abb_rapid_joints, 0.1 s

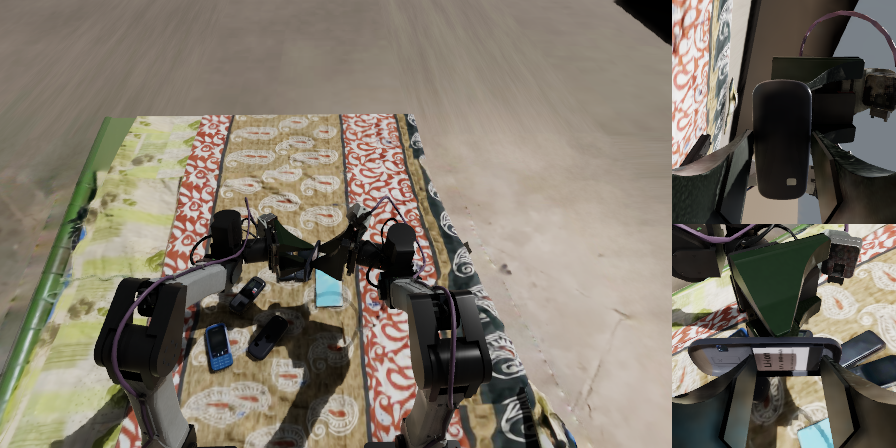R joints 4 104 51 55 -70 18, 390 -40 193, 28 96 1, 92 -26 -30, 52. L joints -10 112 64 27 66 -85, 394 -13 190, 21 -97 -15, 28 -8 96, 47. Camera -59 -61 881, 62 -2 -79, -2 -100 1
T_ROB_R: MoveAbsJ [3.8,104.4,50.7,54.7,-70.0,18.3], vmax, fine, tool0;
T_ROB_R: g_MoveTo 52.1;
T_ROB_L: MoveAbsJ [-10.1,112.2,63.9,27.5,66.2,-85.4], vmax, fine, tool0;
T_ROB_L: g_MoveTo 47.1;

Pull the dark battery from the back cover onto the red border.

T_ROB_R: MoveAbsJ [1.8,102.8,49.0,53.8,-73.0,18.3], vmax, fine, tool0;
T_ROB_R: g_MoveTo 10.9;
T_ROB_L: MoveAbsJ [-10.3,112.2,63.9,27.3,66.2,-85.4], vmax, fine, tool0;
T_ROB_L: g_MoveTo 3.4;
